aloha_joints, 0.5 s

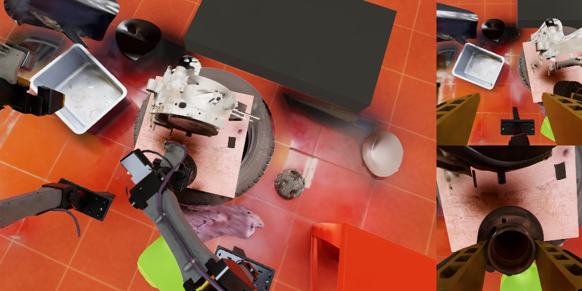R joints 63 108 85 -56 19 58, 227 18 107, 37 1 -93, 6 -100 1, 62. L joints 13 77 99 -83 7 11, 277 359 320, 50 0 -87, 1 -100 0, 93. Camera 212 -136 834, 19 7 -98, 37 -93 0
[0.235, 1.337, 1.722, -1.444, 0.115, 0.200, 1.00, 1.102, 1.891, 1.488, -0.973, 0.333, 1.010, 0.67]

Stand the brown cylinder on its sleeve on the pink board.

[0.235, 1.337, 1.722, -1.444, 0.115, 0.200, 1.00, 1.107, 1.895, 1.561, -0.923, 0.338, 0.990, 0.23]
